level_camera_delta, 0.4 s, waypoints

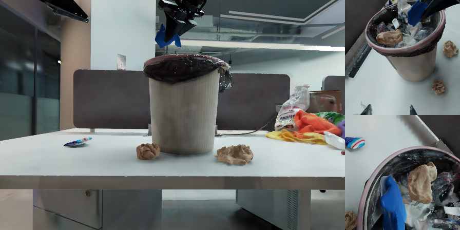R -10 -201 498, -46 63 62, 62 -27 73, 13. L -230 -239 465, 77 46 43, 38 21 -90, 35. Camera 112, 0 1 100, 100 -2 0

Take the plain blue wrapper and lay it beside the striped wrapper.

R459478477510466515487 L520472481502522483500
